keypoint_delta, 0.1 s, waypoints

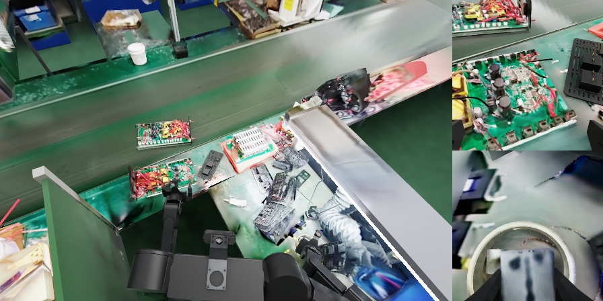R 421 1192 268, 27 82 51, 87 3 -49, 39. L -205 1131 545, 6 38 92, 100 -2 -6, 99. Camera 1227, 2 83 56, 100 -3 0

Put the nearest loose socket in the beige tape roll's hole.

R505501503512500496492499506 L500502499
